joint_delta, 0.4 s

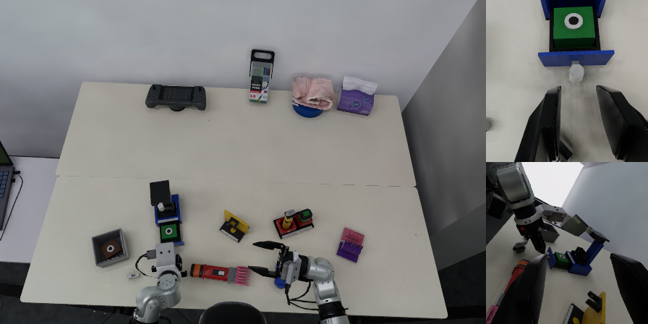R joints -22 -34 11 5 29 -32 66, 254 -39 168, 12 99 10, 85 -15 50, 53. L joints -10 25 6 -34 -77 69 65, 268 195 46, 68 14 -72, 20 -98 -1, 29. Camera 26 -6 1099, 47 1 -88, 4 -100 1

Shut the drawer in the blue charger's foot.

R500500500500500500500501 L487511471557583458416499
